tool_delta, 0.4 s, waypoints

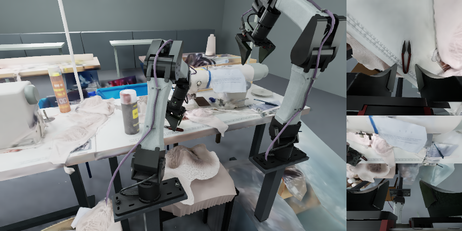R 337 167 844, -17 88 45, 94 0 35, 87. L 10 456 785, -31 94 11, 36 1 93, 51. Camera 480, 0 46 89, 100 0 0

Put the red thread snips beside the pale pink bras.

L503501510499500500499
